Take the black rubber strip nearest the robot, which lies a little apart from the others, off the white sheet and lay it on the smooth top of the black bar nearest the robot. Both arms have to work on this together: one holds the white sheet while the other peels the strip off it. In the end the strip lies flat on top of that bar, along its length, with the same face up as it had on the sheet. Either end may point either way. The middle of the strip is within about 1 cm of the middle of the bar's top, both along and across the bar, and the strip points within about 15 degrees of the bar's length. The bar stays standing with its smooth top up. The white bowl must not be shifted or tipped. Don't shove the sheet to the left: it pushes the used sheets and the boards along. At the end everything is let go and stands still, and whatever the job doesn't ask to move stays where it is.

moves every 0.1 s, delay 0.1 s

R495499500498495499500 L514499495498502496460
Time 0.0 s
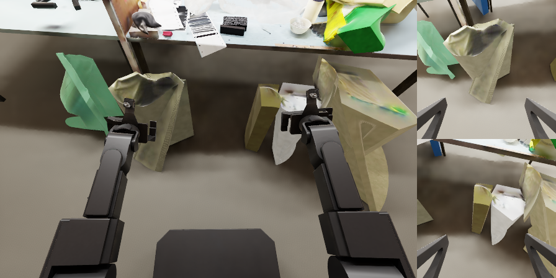C560 R580630350511552585598483497099e585608232 L439636345489557581598519500099e435608229

R491498500496490497500 L528499489495503491460
R493495501497489497500 L532494490497503491460
R497492502497489496500 L538496488497503490460
R496492503496489495500 L540498486495504489460
R494489505498490496500 L536497488496503491466
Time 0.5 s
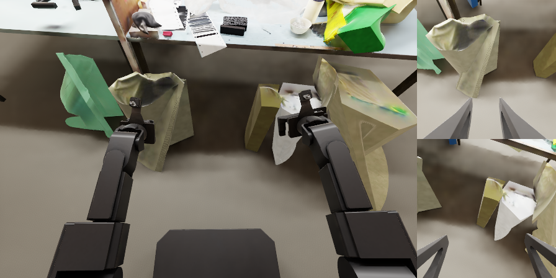C560 R575632348499559581597480515099e590607233 L450635342501564577600506494024e438609228

R493487507498489497500 L536496488496503491485
R493489505497488496500 L539497486495504489500
R496489506498489496500 L536497487496504490500
R495490506498489496500 L535496487496503490500
R494492505497488496500 L538496486495503489500
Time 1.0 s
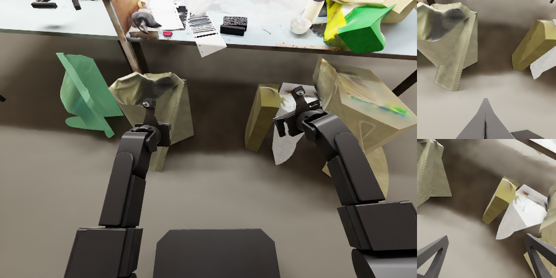C560 R570630348487565575591478536099e596603237 L466634337516569571599489489000e445611226

R495492505497490497500 L536496487496503490500
R497494505497490496500 L537497487496504490500
R495496504496489496500 L537497486495504489500e509501496
R497496504496490496500 L534497487496503490500e506501497
R497495505496490496500 L535497487496504492500
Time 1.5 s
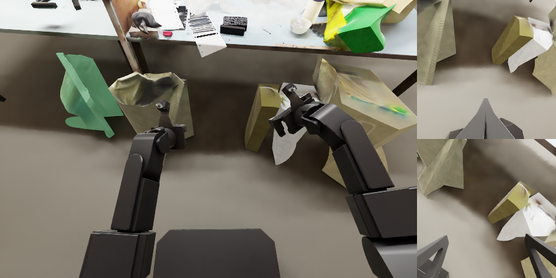C560 R564628348475571566580477555099e601600243 L483632331532570564594471484000e451612225

R497496504495489495500 L537497486495503490500
R497496504496490496500 L538496487495503490500
R496495505496489496500 L522498491497502494500e500500499
R494497503494486495500 L507499496e489499501
R493495505494485495500 L498501498
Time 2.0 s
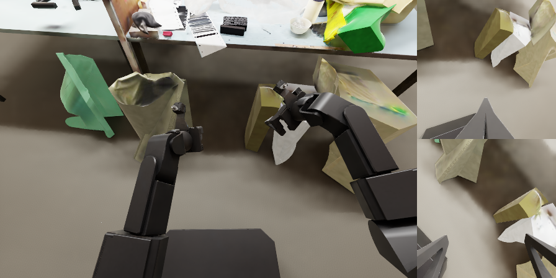C560 R558627347466578553564478573099e604595252 L497631327544569557589458482000e456612224

R495494506494485494500 L495500500
R495496504493485494500 L497499500
R494497505493485495500 L497499500e488499502
R494497505494486495500 L498500500e486499503
R494497505493486494500 L497501499
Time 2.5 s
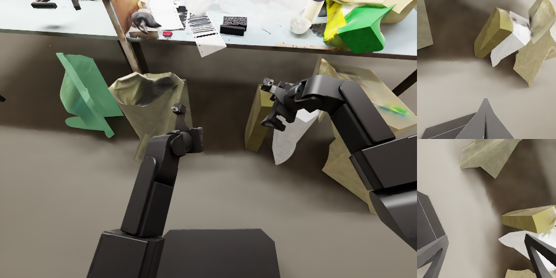C560 R551626347460586532538483591099e605587265 L496632326544569557589458483000e452612225

R491497504493485495500 L500500500
R490496505493485495500
R490497504495492498500
R488498504496493499500
R490499501495490498500 Le491499503
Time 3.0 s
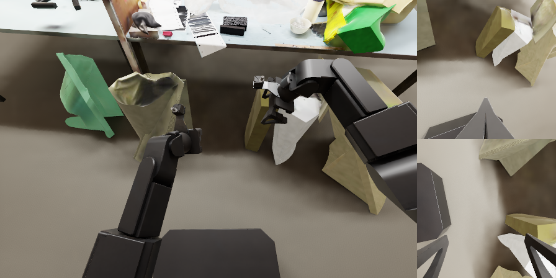C560 R547624347462591514514491599099e603579278 L496632326543570557589459482000e450612225

R489496505496491497500 Le490499504
R491494506498495499500 L498499501
R492497502498495500500 L497498503
R493499501496493499500e497482517 L499498503
R490496504496492498500e495477522
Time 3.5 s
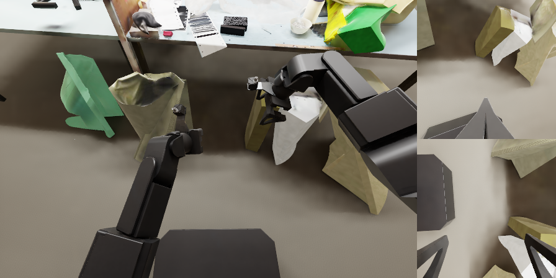C560 R544625346464593503500497600099e600575284 L496632326544570557589459482000e448611226

R493494506497492496500
R495496504498496499500
R495500501
Le494499502
R499499502e502494503 Le494499502
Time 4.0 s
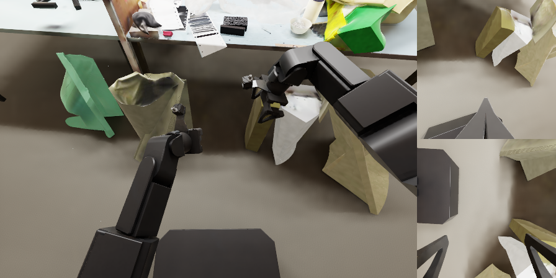C560 R542623347466594497492500600099e598569290 L496632326544570557589458483000e448611226

Re502494503
R503498503
R501496504
R501498502
hold
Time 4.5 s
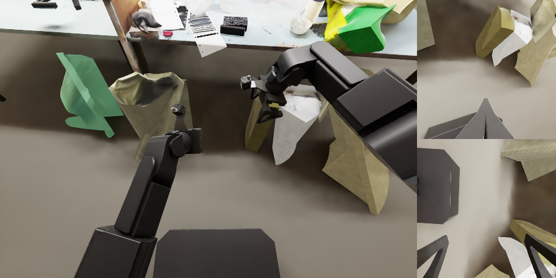C560 R540624347466594496491500600099e597568291 L496632326544570557589459482000e447611227

R501499501
hold
hold
R502501500
R502500500
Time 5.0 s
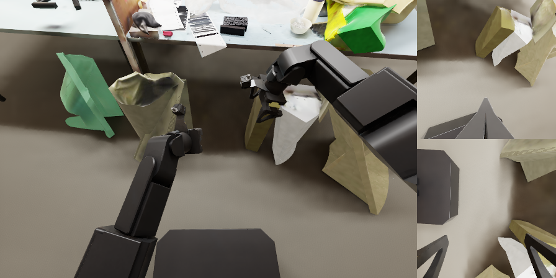C560 R540623347466594497491500600099e597568291 L496632326544570557589459482000e447611227

R503500500
R502500500 B505500500
B510501500
B515501500
B518501500
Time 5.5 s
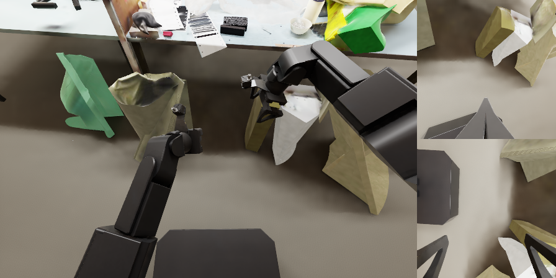C560 R541623347466594497491500600099e598568291 L496632326544570557589459482000e447611227

B520502500
B520502500
B520502500
B520502500
B520502500
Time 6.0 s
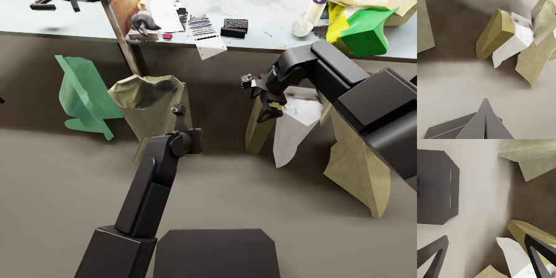C560 R541623347466594497491500600099e598568291 L496632326544570557589459482000e447611227

B520503500
B520503500
B520503500
B520503500
B520502500
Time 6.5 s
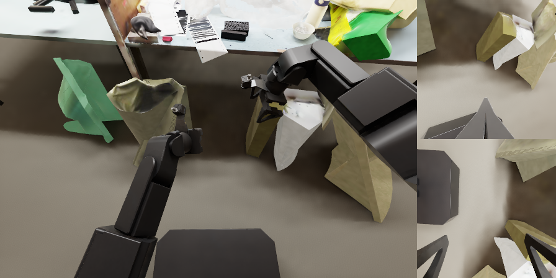C560 R541623347466594497491500600099e598568291 L496632326544570557589459482000e447611227

B520502500
B521502500
B521502500
B520503500
B520503500
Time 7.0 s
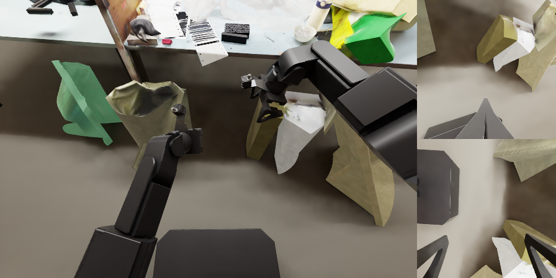C560 R541623347466594497491500600099e598568291 L496632326544570557589459482000e447611227

B520503500
B520503500
B520502500
B520502500
B520502500
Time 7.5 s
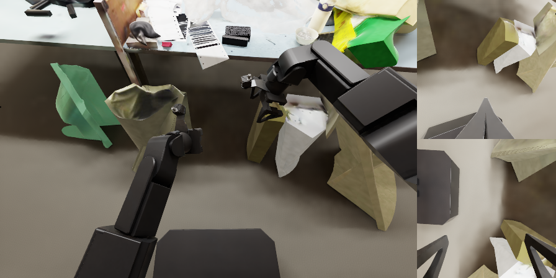C560 R541623347466594497491500600099e598568291 L496632326544570557589459482000e447611227

B520502500
B520503500
B520503500
B520503500
B520503500
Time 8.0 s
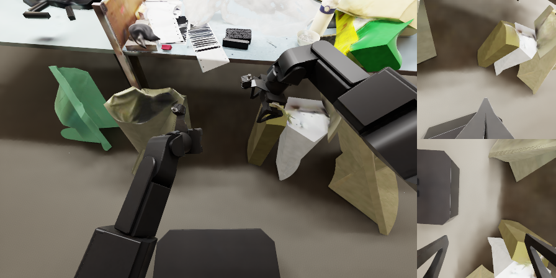C560 R541623347466594497491500600099e598568291 L496632326544570557589459482000e447611227

B521502500
B521502500
B521502500
B520502500
B520503500
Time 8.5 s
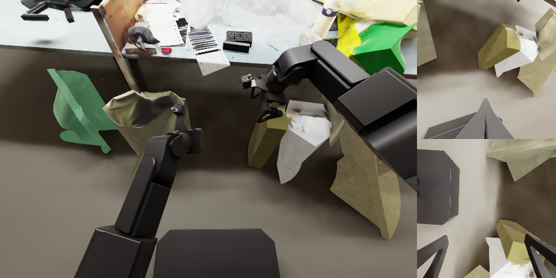C560 R541623347466594497491500600099e598568291 L496632326544570557589459482000e447611227

B520503500
B520503500
B520503500
B520502500
B520502500
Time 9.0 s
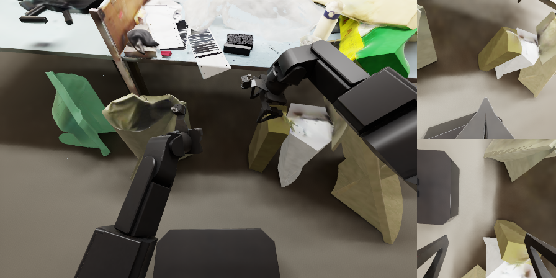C560 R541623347466594497491500600099e598568291 L496632326544570557589459482000e447611227

B520502500
B520502500
B520503500
B520503500
B520503500
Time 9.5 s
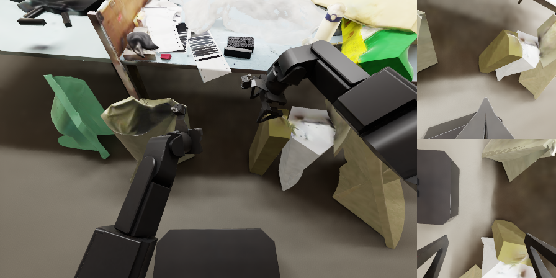C560 R541623347466594497491500600099e598568291 L496632326544570557589459482000e447611227

B520503500
B520502500
B520502500
B520502500
B520502500
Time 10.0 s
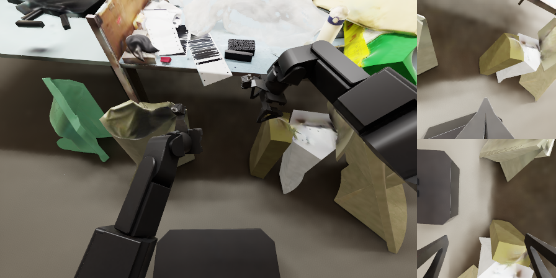C560 R541623347466594497491500600099e598568291 L496632326544570557589459482000e447611227

B521503500
B521503500
B521503500
B520503500
B520502500
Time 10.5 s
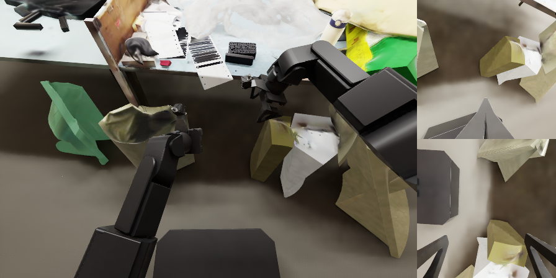C560 R541623347466594497491500600099e598568291 L496632326544570557589459482000e447611227

B520502500
B520502500
B520502500
B520503500
B520503500
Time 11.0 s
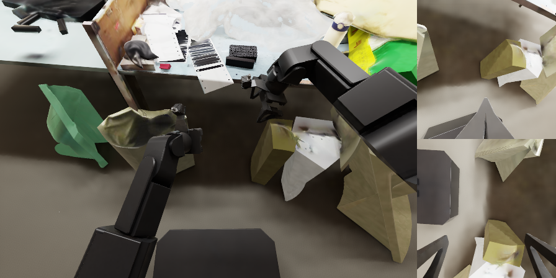C560 R541623347466594497491500600099e598568291 L496632326544570557589459482000e447611227

B520503500
B520503500
B520502500
B520502500
B520502500
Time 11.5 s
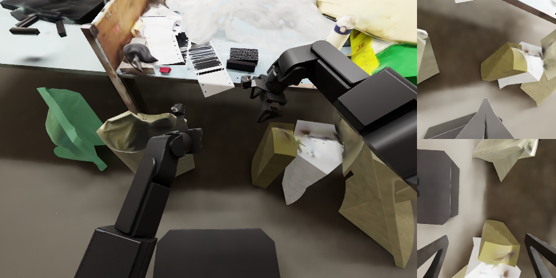C560 R541623347466594497491500600099e598568291 L496632326544570557589459482000e447611227

B520502500
B520503500
B520503500
B520503500
B520503500
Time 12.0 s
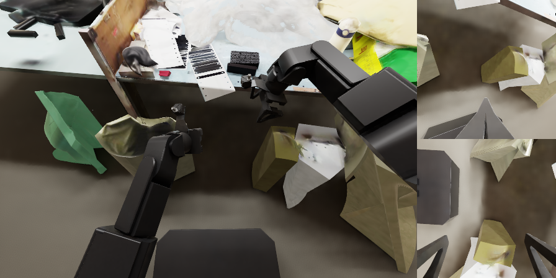C560 R541623347466594497491500600099e598568291 L496632326544570557589459482000e447611227

B520502500
B521502500
B521502500
B521502500
B520503500
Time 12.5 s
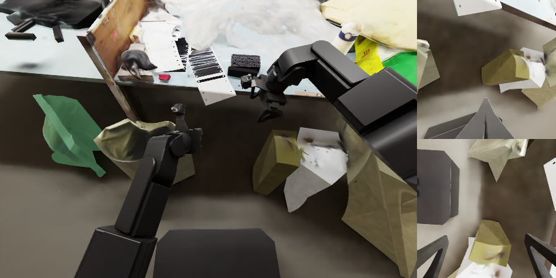C560 R541623347466594497491500600099e598568291 L496632326544570557589459482000e447611227

B520503500
B520503500
B520503500
B520502500
B520502500
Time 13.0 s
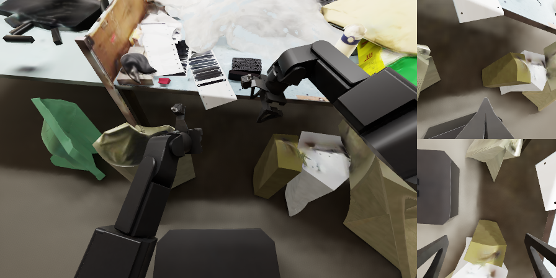C560 R541623347466594497491500600099e598568291 L496632326544570557589459482000e447611227

B520502500
B520502500
B520503500
B520503500
B520503500
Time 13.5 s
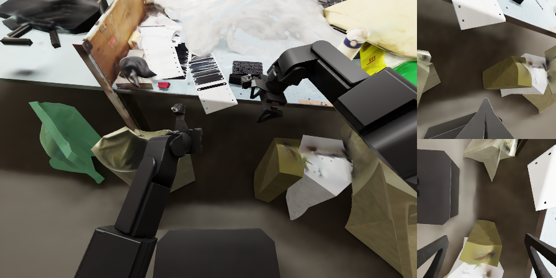C560 R541623347466594497491500600099e598568291 L496632326544570557589459482000e447611227

B520503500
B520502500
B520502500
B520502500
B520502500
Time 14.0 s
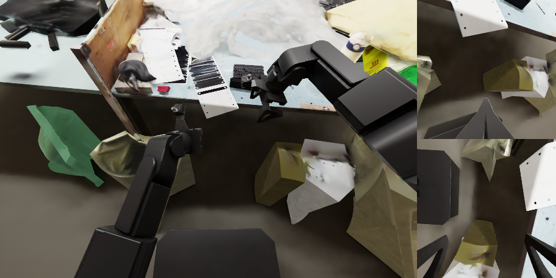C560 R541623347466594497491500600099e598568291 L496632326544570557589459482000e447611227

B520503500
B520503500
B520503500
B521503500
B521502500
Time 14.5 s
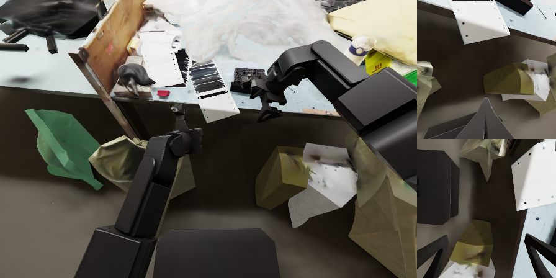C560 R541623347466594497491500600099e598568291 L496632326544570557589459482000e447611227

B521502500
B520502500
B520502500
B520503500
B520503500
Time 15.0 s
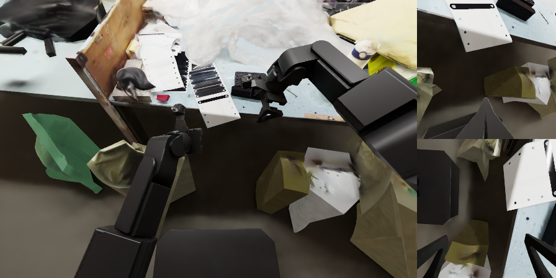C560 R541623347466594497491500600099e598568291 L496632326544570557589459482000e447611227

B520503500
B520503500
B520502500
B520502500
B520502500
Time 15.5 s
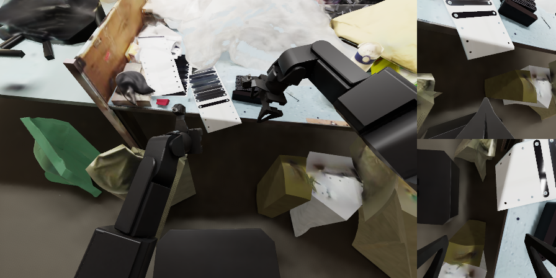C560 R541623347466594497491500600099e598568291 L496632326544570557589459482000e447611227

B520502500
B520503500
B520503500
B520503500
B521503500
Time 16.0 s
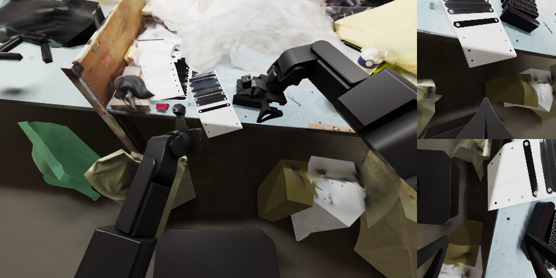C560 R541623347466594497491500600099e598568291 L496632326544570557589459482000e447611227

B521502500
B521502500
B520502500
B520503500
B520503500
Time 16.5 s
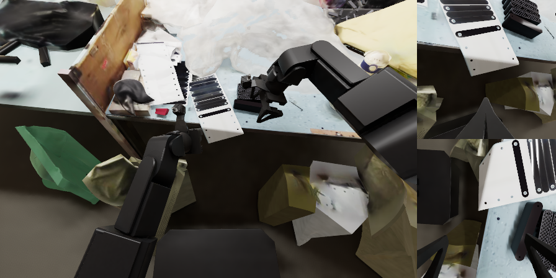C560 R541623347466594497491500600099e598568291 L496632326544570557589459482000e447611227

B520503500
B520502500
B520502500
B520502500
B520503500
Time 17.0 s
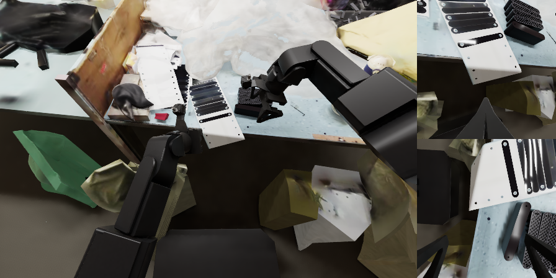C560 R541623347466594497491500600099e598568291 L496632326544570557589459482000e447611227

B520503500
B520503500
B520502500
B520502500
B520502500
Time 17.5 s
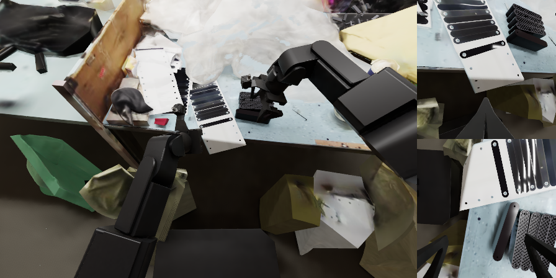C560 R541623347466594497491500600099e598568291 L496632326544570557589459482000e447611227

B520503500
B520503500
B515502500
B510502500
B506501500
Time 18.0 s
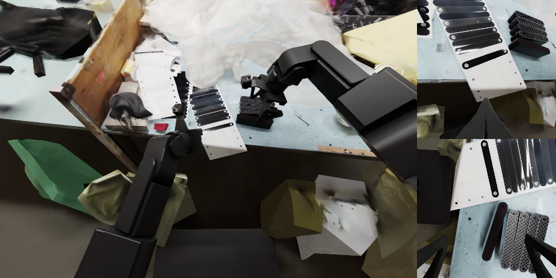C560 R541623347466594497491500600099e598568291 L496632326544570557589459482000e447611227

hold
hold
hold
hold
R486505501500497500460 L503508507
R472509501500493500460 L506517514
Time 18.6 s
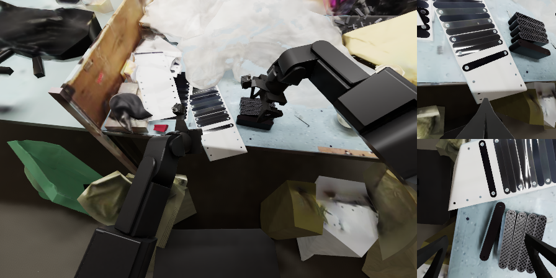C560 R541624347466594497491500600092e597568292 L496632326544569557589459482000e447611227

R462508501499492501460 L506522516
R454506502500491502465e468489521 L510524516
R459508503500491501481e469484522 L513524516
R470510502500491497494 L513523514
R466512501499492499500 L510521509
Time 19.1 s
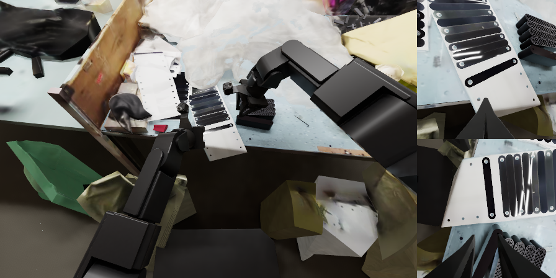C560 R527629348466594493479500598029e586565298 L497640335543569558590460482000e448611234

R466515499500492500500 L508520506
R476510499499495500500 L508514502e498498508
R484512499e482491508 L507511501e497498507
R489515501 L504510500
R491514499500499497500 L498511500
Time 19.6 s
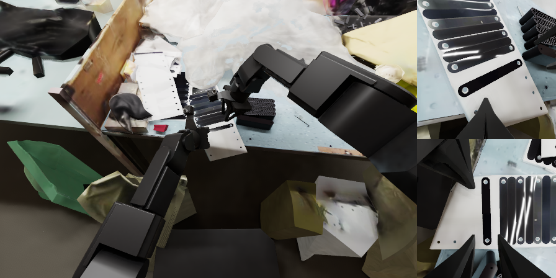C560 R516635348465593489471500596029e575562303 L501646337544569558589458482000e448610238

R489511497 L498510498
R489510497 L499507499
R491511496 L499506498
R492510496 L499506498
R491510496 L499506498
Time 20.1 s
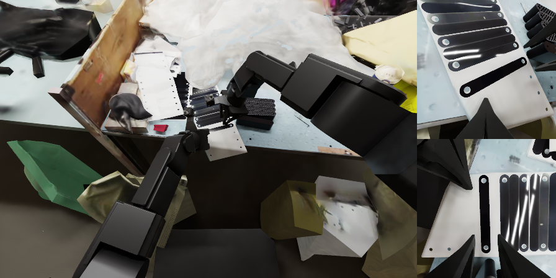C560 R515640348467594490472500596029e571561304 L501648337544569558589458482000e448610238

R491508496 L499507498
R493505496 L499509496
R493503496 L499510495
R494502497 L499509495e493499500
R494502497e496496502 L499507497e493499501
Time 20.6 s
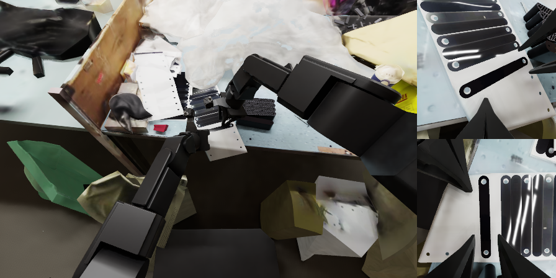C560 R514642348467594490472501596029e569561304 L501649337544568558589458482000e448610238

R494502497e496496502 L496508496
R495499499 L495508497
R497497503 L495508497
R497497502 L494508497
R499498501 L495508497
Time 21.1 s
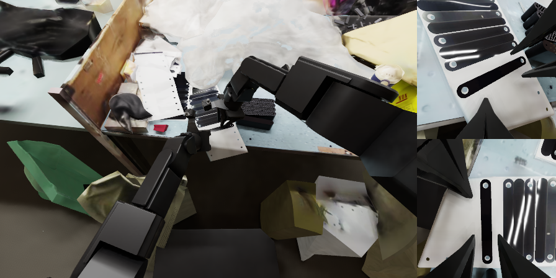C560 R513643347468594489470501596029e568561304 L502649337545568558589458481000e447610239

L495507498
L495506498
L495506498
L496505499
L496505499
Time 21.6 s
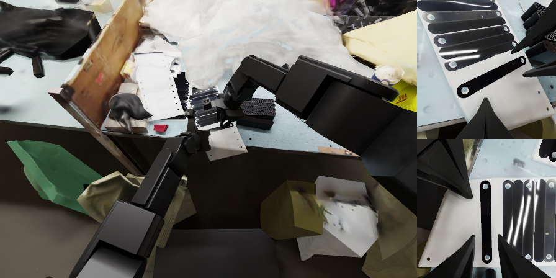C560 R513643347467594489470501596029e568560305 L502649337544568558589458481000e447610239

L496505498
L497505498
L497505498
L497505498
L497505498
L497505497
L497505498
L497505498
R496506499 L497505498
R492511499 L497505498
R490516497 L497505498
R486516496 L498505497
R492513497 L498505497
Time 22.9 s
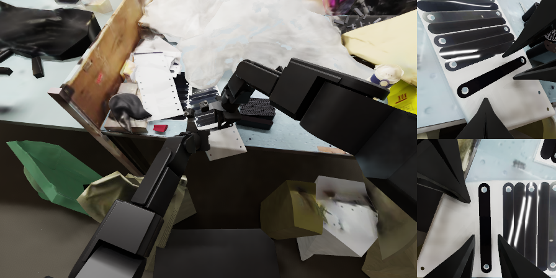C560 R510646347466594489471500596029e564560305 L501649337544568558589458481000e447610239

R498510497 L498505497
R503509499 L498505497
R502509499 L498505497
R499507498 L498505497
R497505498 L498505497
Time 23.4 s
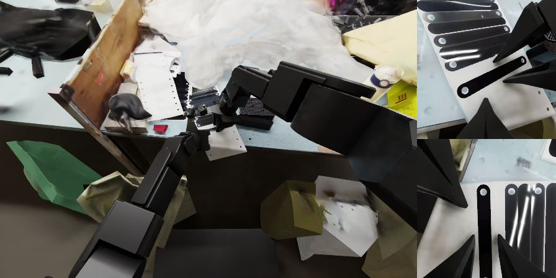C560 R509650347467594489471501596029e559560305 L501649337544568558589459481000e447610239

R497505497500499499481 L498505497
R498505497500499499481 L498505497
R498505496500499499489 L499505497
R499505497 L499505496
R498504497 L500505496
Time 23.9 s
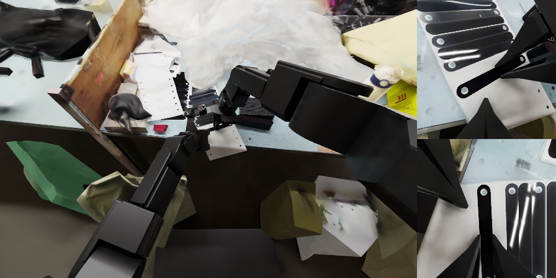C560 R509650347467594489471501596014e558560305 L501649338544568559589459481000e447609239

R498503498 L499505496
R498498498500500500506 L500505496
R498494498 L500505496
R499490498 L500504496
R498488498 L500505496
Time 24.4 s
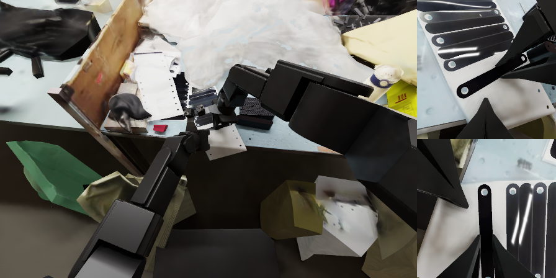C560 R509648347470595490470501595014e559560305 L501649338544568559589459481000e447609239

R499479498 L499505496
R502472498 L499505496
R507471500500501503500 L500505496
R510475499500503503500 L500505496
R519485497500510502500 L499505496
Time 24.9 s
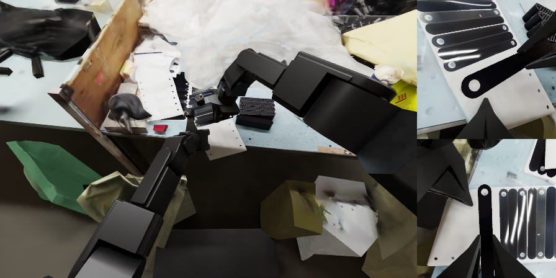C560 R509636348469595491471500596014e569561304 L501649338544568559589459481000e447609239

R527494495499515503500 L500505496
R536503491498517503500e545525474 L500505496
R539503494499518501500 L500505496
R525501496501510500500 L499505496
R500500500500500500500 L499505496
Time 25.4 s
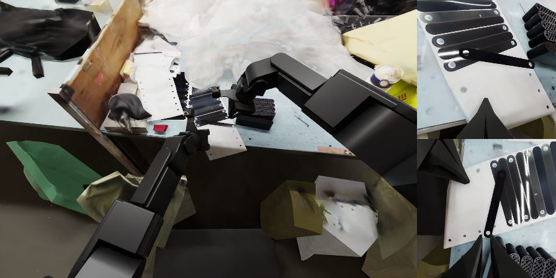C560 R522633347468595499496500600010e585569296 L501649338544568559589459481000e447609239

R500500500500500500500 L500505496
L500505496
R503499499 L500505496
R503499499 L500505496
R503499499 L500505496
